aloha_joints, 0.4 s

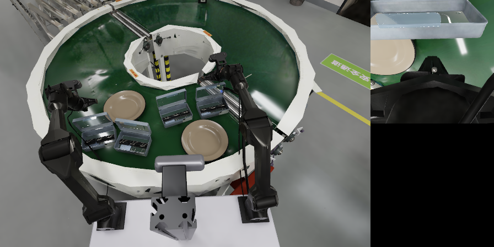R joints 10 132 -128 3 50 -5, 612 -206 154, 66 15 -74, -21 98 1, 0. L joints 18 111 -101 -3 63 9, 457 447 135, 37 8 -92, -20 98 1, 0. Camera -128 -18 877, 54 -2 -84, -6 -100 -2
[0.321, 1.946, -1.769, -0.057, 1.092, 0.153, 0.00, 0.168, 2.297, -2.235, 0.059, 0.868, -0.090, 0.00]

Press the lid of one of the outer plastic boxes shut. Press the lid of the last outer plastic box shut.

[0.325, 1.917, -1.710, -0.041, 1.027, 0.124, 0.00, 0.173, 2.266, -2.183, 0.071, 0.834, -0.099, 0.00]
